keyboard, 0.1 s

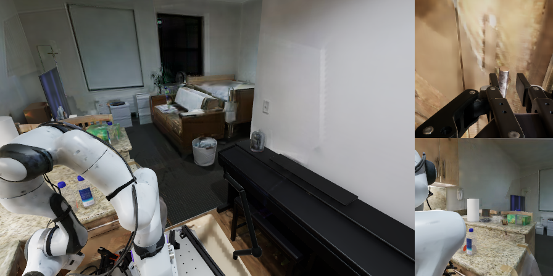R -635 834 680, -19 44 88, -22 -89 40, 27. Camera 757, 0 41 91, 100 0 0

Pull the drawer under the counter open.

-
